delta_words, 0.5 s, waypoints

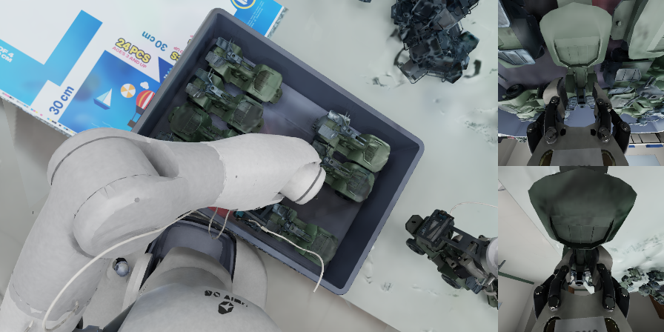R 552 778 -138, 12 99 -12, 67 1 75, 27. L 157 870 43, 0 100 4, -84 -2 55, 47. Camera 956, 14 99 6, 99 -14 0

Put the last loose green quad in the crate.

R left 33 up 47 away 16 ccw 2 tipright 1 close 27 L left 21 up 82 away 14 tipaway 0 open 7
